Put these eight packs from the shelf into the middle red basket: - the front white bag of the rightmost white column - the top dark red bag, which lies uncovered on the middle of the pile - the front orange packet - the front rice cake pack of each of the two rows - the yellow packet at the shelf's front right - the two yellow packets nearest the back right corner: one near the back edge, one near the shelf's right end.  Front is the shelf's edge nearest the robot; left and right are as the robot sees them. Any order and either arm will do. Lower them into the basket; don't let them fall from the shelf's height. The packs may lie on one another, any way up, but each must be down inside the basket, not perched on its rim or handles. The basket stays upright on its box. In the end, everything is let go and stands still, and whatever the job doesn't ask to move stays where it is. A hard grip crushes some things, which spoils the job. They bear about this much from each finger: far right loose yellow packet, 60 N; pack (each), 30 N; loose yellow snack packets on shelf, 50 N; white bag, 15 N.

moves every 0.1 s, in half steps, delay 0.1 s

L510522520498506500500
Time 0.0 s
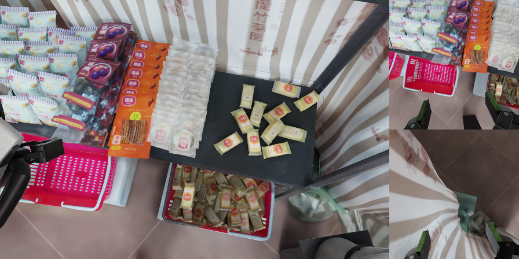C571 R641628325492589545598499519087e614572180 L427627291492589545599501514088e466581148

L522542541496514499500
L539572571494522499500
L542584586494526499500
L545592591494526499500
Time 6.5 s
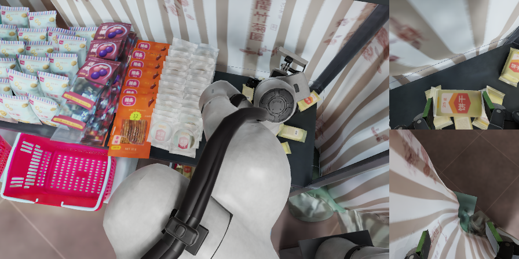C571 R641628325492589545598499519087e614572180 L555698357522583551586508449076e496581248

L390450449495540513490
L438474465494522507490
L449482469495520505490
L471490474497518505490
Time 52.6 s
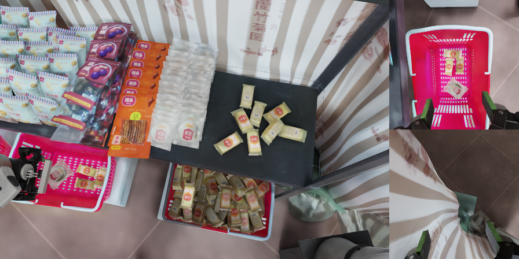C571 R641628325492589545598499519087e614572180 L394709291522596516499517401079e401576193

L606412511499488496500
L609424524495484505500
L615452538488482520500
L611468547484480529500e584434580
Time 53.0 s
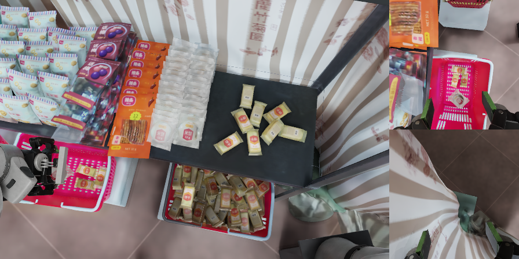C571 R641628325492589545598499519087e614572180 L416693296518597516509514401079e415567189

L613484558483480535500
L614488562483480535500
L608498559491476533500
L609504557500472531500
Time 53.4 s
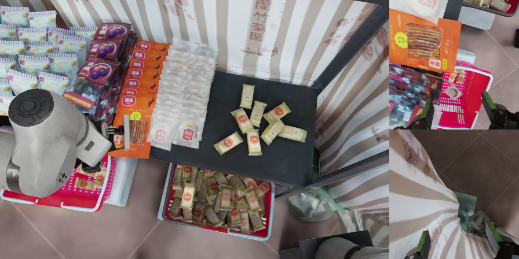C571 R641628325492589545598499519087e614572180 L441690309491599506522508403079e434558209

L611522545514468521500
L611530545525466517500
L591536533534470513500
L558530518527480508500
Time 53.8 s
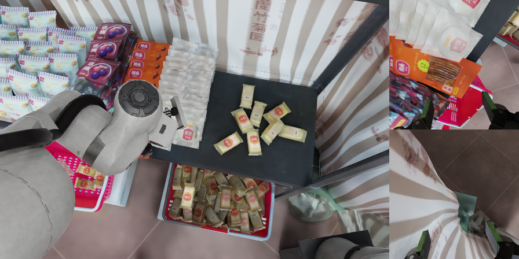C571 R641628325492589545598499519087e614572180 L465695319476595517542527413079e452556223

L546528513528482504500
L541524510524484503500
L553530511528484504500
L551532512530482502500
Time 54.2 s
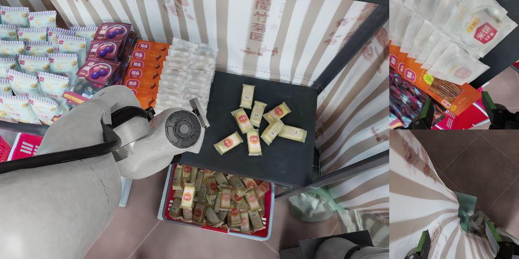C571 R641628325492589545598499519087e614572180 L475700321471590532552543426079e461557229

L525520509520490502500
L506510501
L492498500
L495500497
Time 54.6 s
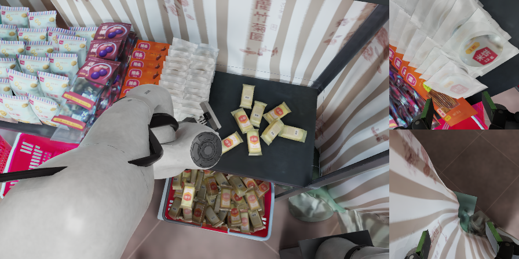C571 R641628325492589545598499519087e614572180 L479702323469587538555550433079e466559232

L499504494
L499504496
hold
hold
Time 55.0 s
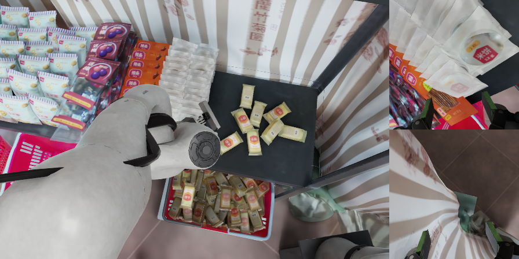C571 R641628325492589545598499519087e614572180 L479702322469587538555549433079e467560233

L491520506496502497500
L483538513495502495500
L480546518495502497500
L488536518
L493528515
